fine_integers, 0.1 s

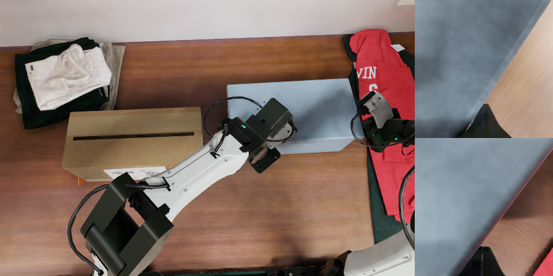R 371 -379 86, 45 37 -81, 62 -79 -1, 0. L 310 -113 102, 22 -32 -92, -83 -56 0, 0. Camera 71 20 798, 38 1 -93, -4 -100 -2
37055,-37884,8594,-26500,-9134,-8491,0,30993,-11272,10230,25739,-13585,5223,0

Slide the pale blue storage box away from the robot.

35964,-35172,9851,-27336,-6372,-8766,0,34510,-8170,10342,24085,-16083,5027,0
